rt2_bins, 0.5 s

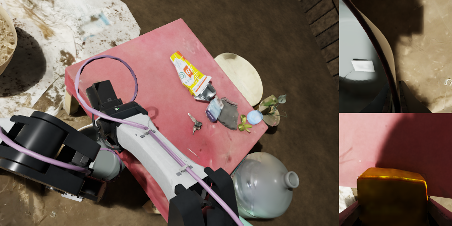R 239 3 35, 30 -6 -95, -19 -98 1, 60. L 99 -23 -180, 21 -27 -94, -95 -30 -12, 5. Camera 1 3 698, 52 -13 -85, 47 -78 41

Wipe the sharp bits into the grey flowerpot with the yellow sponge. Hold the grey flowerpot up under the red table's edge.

0 151 76 131 128 128 85 113 128 128 128 128 128 128 255
